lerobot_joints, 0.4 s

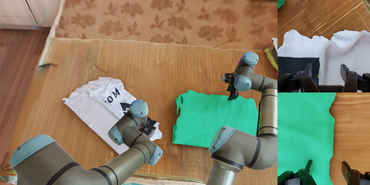R joints 71 -18 30 -98 -92 74, 859 -459 47, -8 0 -100, 100 -3 -8, 60. L joints 54 -59 105 -136 -90 -88, 554 61 91, 0 1 -100, -79 61 1, 60. Camera 130 26 1257, 50 4 -86, 8 -100 0
{"right_j1.pos": 71.3, "right_j2.pos": -18.1, "right_j3.pos": 30.4, "right_j4.pos": -98.4, "right_j5.pos": -91.7, "right_j6.pos": 73.8, "right_grip.pos": 68, "left_j1.pos": 53.9, "left_j2.pos": -59.0, "left_j3.pos": 105.1, "left_j4.pos": -136.5, "left_j5.pos": -89.9, "left_j6.pos": -87.9, "left_grip.pos": 69}

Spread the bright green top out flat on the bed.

{"right_j1.pos": 71.2, "right_j2.pos": -17.8, "right_j3.pos": 30.5, "right_j4.pos": -98.9, "right_j5.pos": -91.7, "right_j6.pos": 73.7, "right_grip.pos": 68, "left_j1.pos": 53.8, "left_j2.pos": -58.5, "left_j3.pos": 105.2, "left_j4.pos": -137.1, "left_j5.pos": -89.9, "left_j6.pos": -87.9, "left_grip.pos": 69}
